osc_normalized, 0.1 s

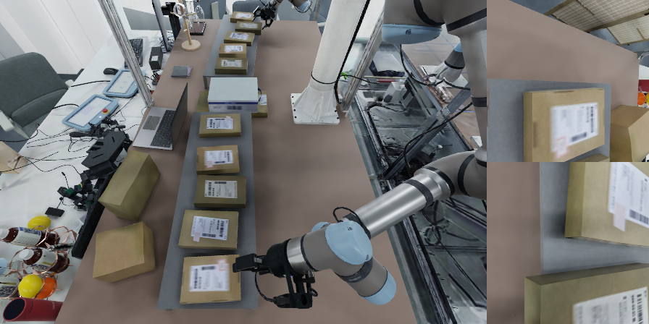R 337 -747 146, 58 -4 -81, 81 -6 58, 87. L 373 942 257, 63 5 -77, 77 7 63, 88. Camera 376 1055 918, 2 -58 -81, -100 -3 0

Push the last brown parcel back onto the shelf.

[0.097, -0.024, 0.000, 0.000, 0.000, 0.000, -1.00, 0.000, 0.000, 0.000, 0.000, 0.000, 0.000, -1.00]
